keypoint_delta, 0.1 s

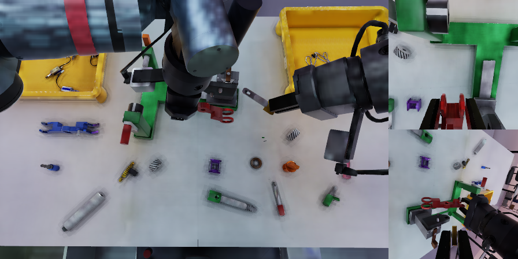R 141 339 144, -70 71 3, -71 -69 -12, 6. L -36 459 204, -18 98 -2, 8 3 100, 28. Camera 602, 0 96 29, 100 0 0

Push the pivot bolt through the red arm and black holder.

R500500500496496499504504501 L498489521497499480500502536
